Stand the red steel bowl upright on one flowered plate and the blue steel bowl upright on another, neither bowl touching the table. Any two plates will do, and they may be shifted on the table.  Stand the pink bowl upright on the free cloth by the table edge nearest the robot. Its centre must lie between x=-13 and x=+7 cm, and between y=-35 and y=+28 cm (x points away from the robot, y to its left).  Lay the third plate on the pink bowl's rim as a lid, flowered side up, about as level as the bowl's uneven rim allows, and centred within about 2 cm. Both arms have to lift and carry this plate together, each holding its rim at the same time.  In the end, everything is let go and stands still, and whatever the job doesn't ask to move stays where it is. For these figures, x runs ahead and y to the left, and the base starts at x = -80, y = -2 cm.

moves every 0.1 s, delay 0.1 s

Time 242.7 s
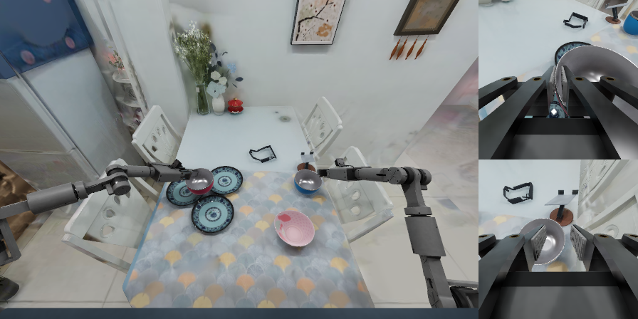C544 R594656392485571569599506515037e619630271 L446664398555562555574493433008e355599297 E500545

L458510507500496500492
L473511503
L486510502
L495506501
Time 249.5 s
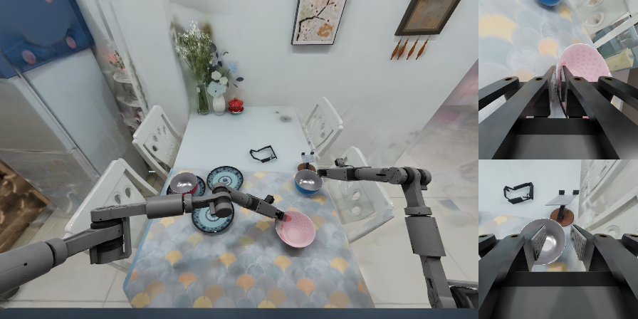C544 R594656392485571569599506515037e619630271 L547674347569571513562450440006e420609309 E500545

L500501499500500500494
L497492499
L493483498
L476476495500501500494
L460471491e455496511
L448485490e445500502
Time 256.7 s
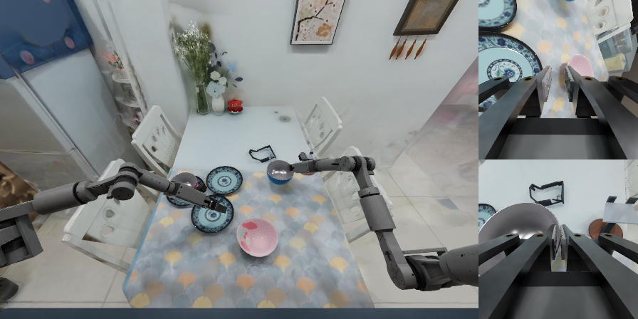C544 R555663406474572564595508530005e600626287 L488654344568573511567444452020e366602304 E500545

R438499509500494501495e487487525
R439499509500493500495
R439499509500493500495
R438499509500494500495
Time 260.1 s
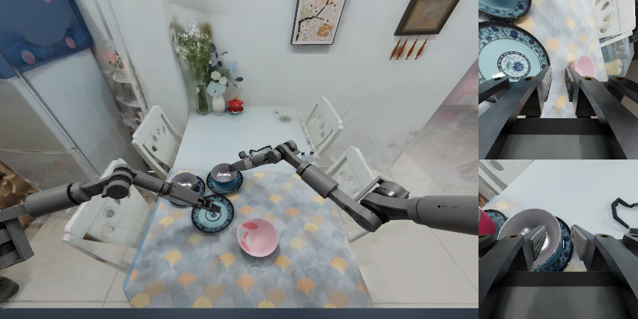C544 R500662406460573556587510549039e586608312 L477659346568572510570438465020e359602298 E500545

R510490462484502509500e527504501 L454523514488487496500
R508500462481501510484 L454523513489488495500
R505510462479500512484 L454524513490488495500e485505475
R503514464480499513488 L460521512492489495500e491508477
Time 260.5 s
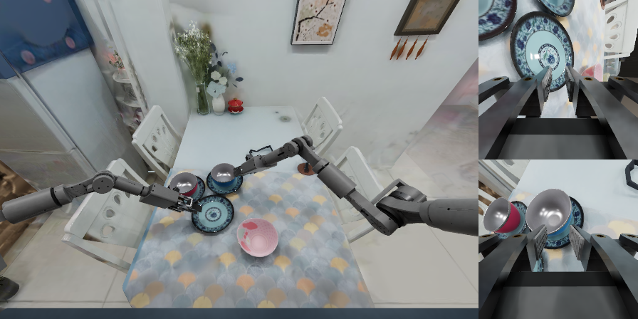C544 R502661388448578534583538541019e596611310 L457669353572569511570429489020e351601290 E500545

R502516464480498514500 L467516511494491495500
R502519463480497514500 L478512506496494497500
R502520465482496514500 L487507504498496498500
R502519470486497512500 L494504501
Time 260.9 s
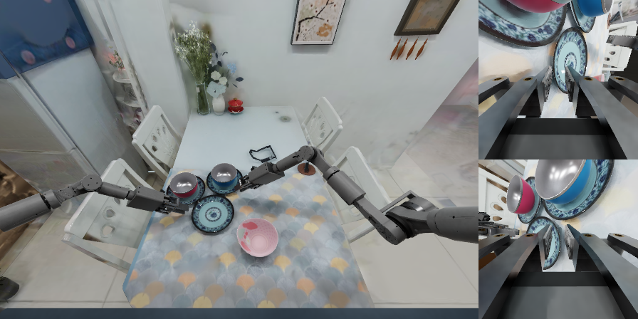C544 R502668372430571508570565530019e600614306 L447673356574565514566425500020e348603284 E500545

R502518476489498509500 L498501500
R501513484493498506500
R500508491496499504500
R500504496
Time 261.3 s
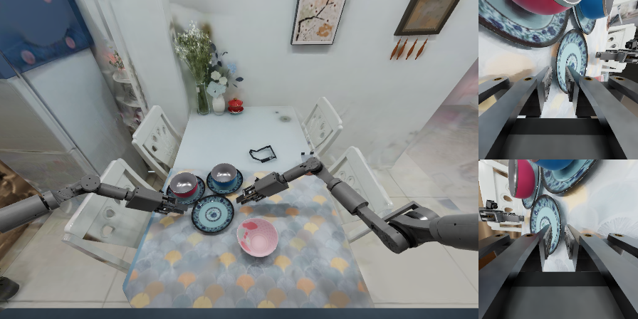C544 R503673365423564498562575524019e601617303 L447674356574565514566425501020e348603283 E500545

hold
hold
hold
R496505501 L503505501
R493509502 L506509502
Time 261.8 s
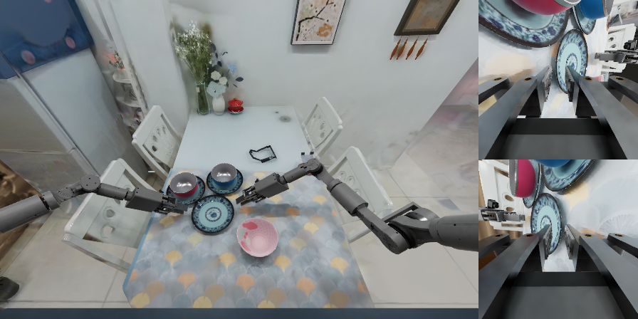C544 R502674364423564497562575523019e599617303 L447674356574565515566425501020e349604284 E500545

R488513502 L511513503499501500500
R485517503 L515516504
R483512500 L516510503
R483506497 L515505501
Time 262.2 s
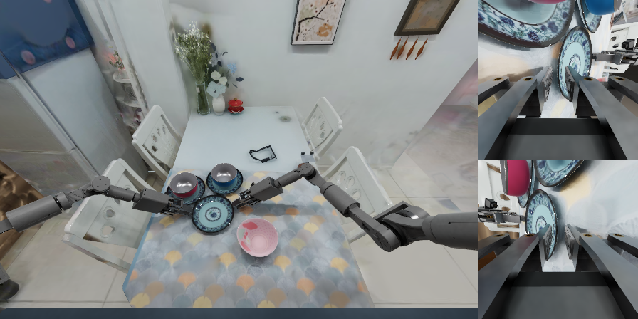C544 R497681365423564497562575522019e595616304 L452680357574565513566425502020e353606286 E500545

R488503497 L511502501
R492501498 L507501500
R497501499e503499503 L503501500
Re505499503
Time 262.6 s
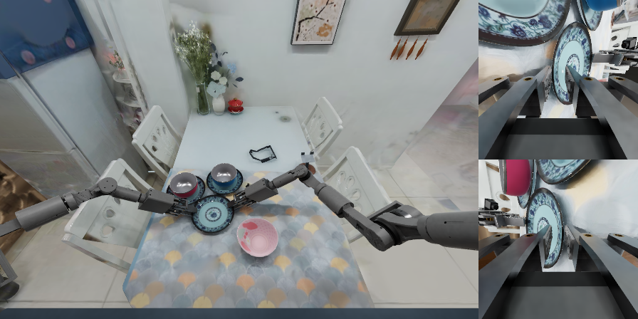C544 R492681364423563497561576523019e592615304 L455680357574565513566425501020e356607287 E500545

hold
hold
hold
R500500500500500500481 L500500500500500500479
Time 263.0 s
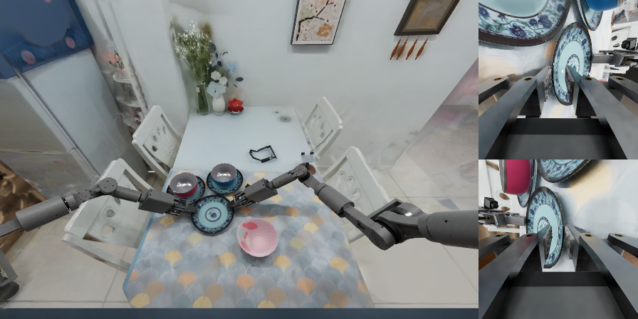C544 R493681364423564497561575523019e593615304 L455680357574565513566425501020e356607287 E500545

R500500500500500500481 L500500500500500500479
R500501500500500500489 L500501500500500500489
hold
hold
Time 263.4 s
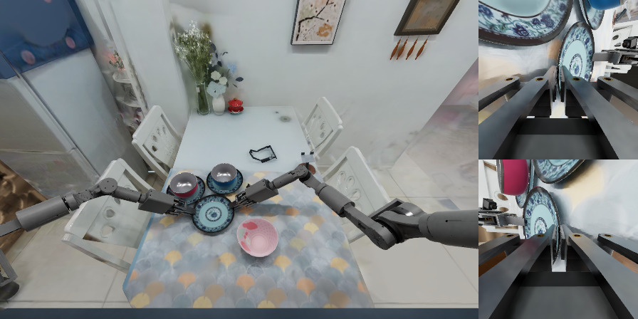C544 R494682365423564497562575523004e593615304 L455681357574566513566425501004e355607287 E500545

hold
R501492498 L502493499
R503485497 L504485498
R508470495 L508469496500501500496
R511457492500501500496 L511457494
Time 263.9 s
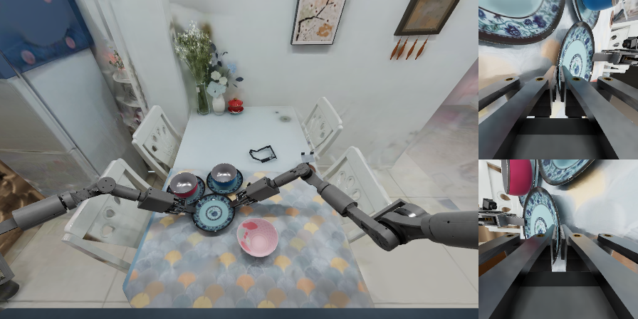C544 R496675363424564497562575522004e598616303 L457674356574566512566425502005e354605288 E500545

R518458488501502501496 L517456491501502501496
R524462484 L523459487
R534476476500503501496 L534472480500503501496e511504508
R542487472501504502496 L541485475500505501496e521512509
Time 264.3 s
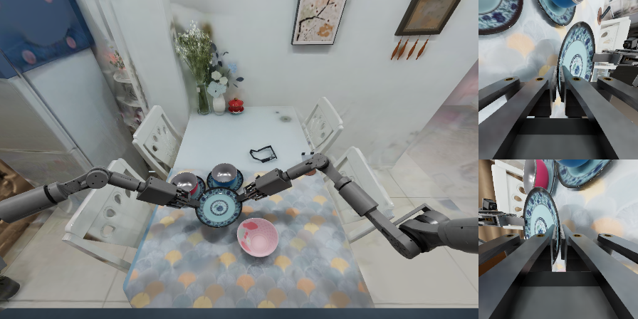C544 R506658357423564501562576520004e612619297 L466657351573567511568427499005e353602292 E500545

R545497467500503501496 L546492473500505500496
R546502468500504501496 L546496473500504501496
R546504468500504501496 L546499473500504501496
R546505467499503501496 L546499473500504501496
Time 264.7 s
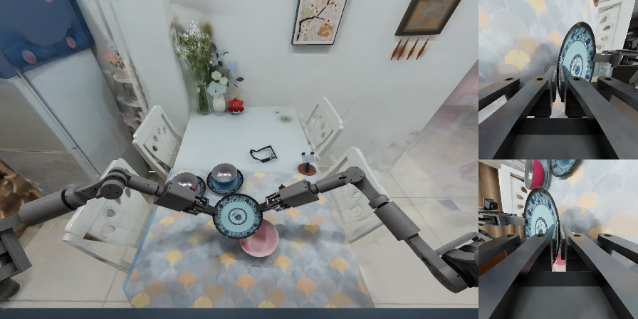C544 R526657343421562505562577516004e629623280 L486656340572569506569428495005e364607295 E500545

R539506471499503501496 L539500476500504501496
R533507476500503501496 L534501480500504500496
R521506484 L522503487e521512497
R512507491 L513504493e514510495
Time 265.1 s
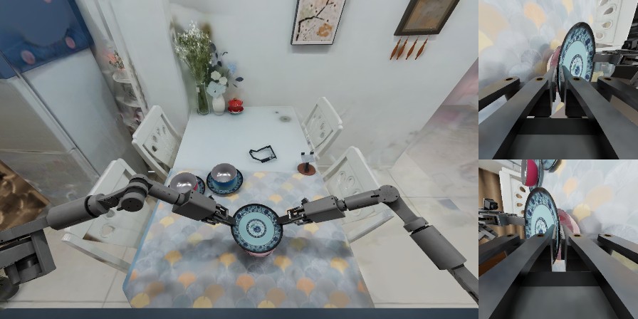C544 R540659333421560508561578513004e640624266 L500657331571570503570429493005e375612297 E500545

R505504496 L506502496
L502500498
hold
hold
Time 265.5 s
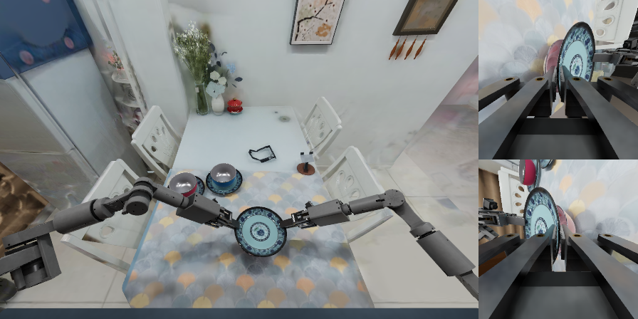C544 R541660332421560508561578514004e641623263 L501658330572570503570429493005e377614296 E500545

R498505500 L500506500
R498511500 L499511500
R498514499 L498514500
R498515499 L498515499
R498511499 L499511499
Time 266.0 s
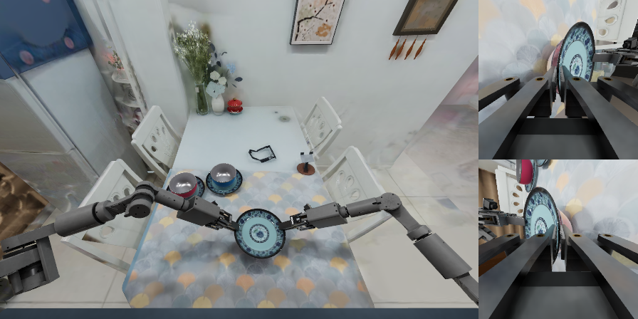C544 R540666332421560508561578514004e640624262 L500663330572570503570429493005e377615294 E500545

R499507499 L500507500
R499503500500500500518 L501503500500500500518
R499501500500500500518 L500501500500500500518
R499501499500500500516 L500500500500501500515
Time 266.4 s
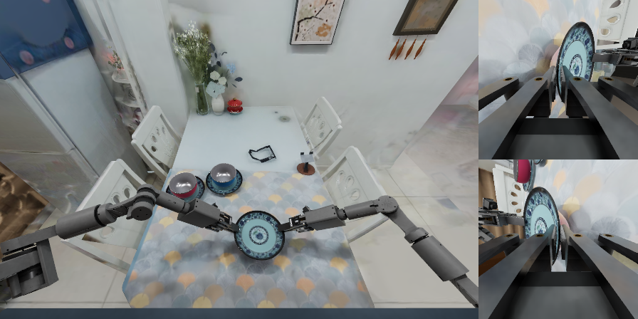C544 R539667332420560508561578514016e639625262 L501664330572569503569428493018e377615294 E500545

R500501500500500500506
hold
hold
R505499500 L495499500
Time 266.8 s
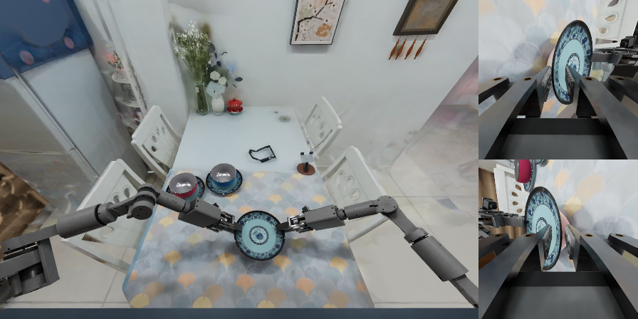C544 R539667332420560508560578514020e640624262 L501664330573569502569428492021e376615294 E500545

R509497500 L491498500
R519493501 L481493501
R527488502 L472488502
R529483502 L471482503
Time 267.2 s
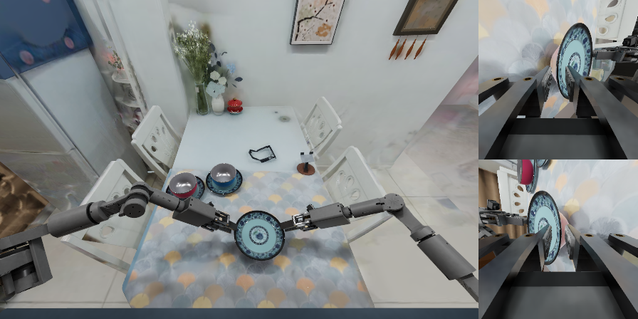C544 R546663333420559508560579514020e644622262 L494660330572569502569428492021e371612294 E500545

R528479502 L472478503
R520485502 L480483503
R512491501 L488490502e492499495
R506496500 L494496500e498503495
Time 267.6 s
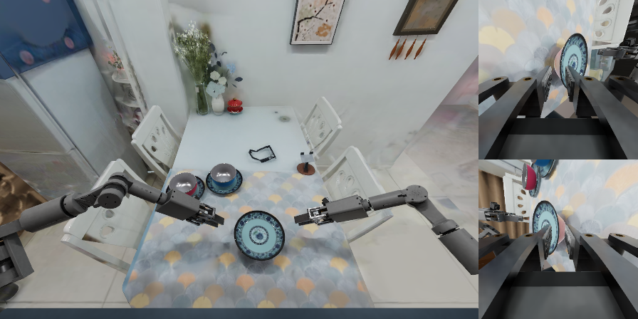C544 R554656333420559508560579515020e651619262 L485653331572569502569428492021e363609293 E500545

hold
hold
hold
hold
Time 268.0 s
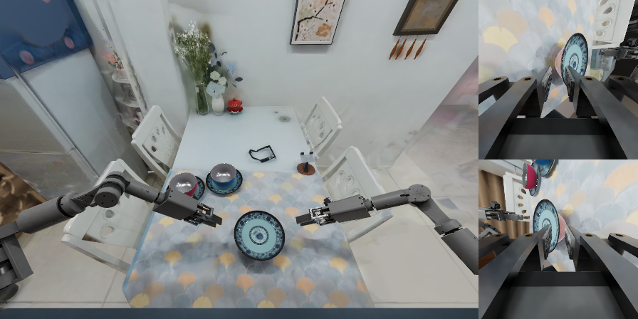C544 R555655333420559508560579515020e651618262 L484653331572569502569428492021e363609292 E500545

hold
hold
hold
hold
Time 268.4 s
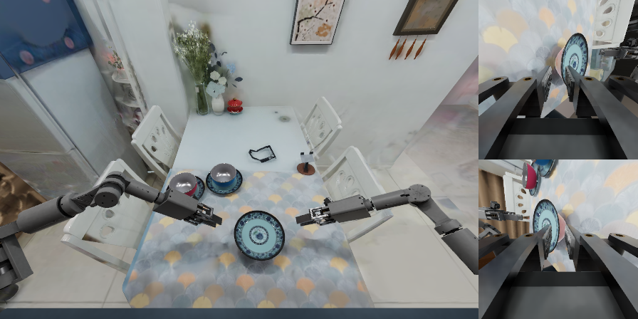C544 R555655333420559508560579515020e651618262 L484653331572569502569428492021e363609292 E500545

hold
hold
hold
hold
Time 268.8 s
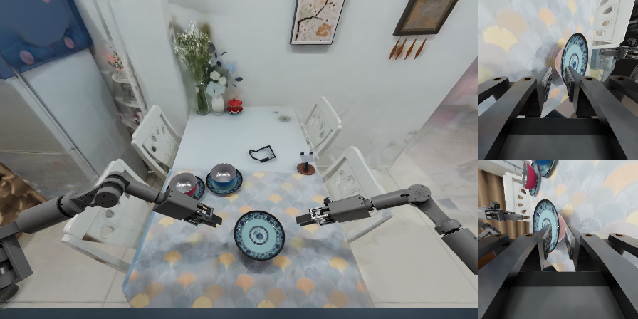C544 R555655333420559508560579515020e651618262 L484653331572569502569428492021e363609292 E500545

hold
hold
hold
hold
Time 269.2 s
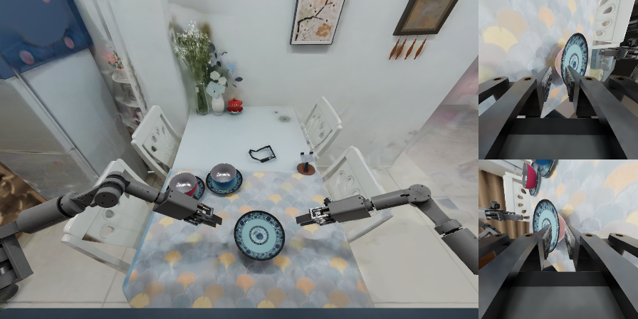C544 R555655333420559508560579515020e651618262 L484653331572569502569428492021e363609292 E500545

done
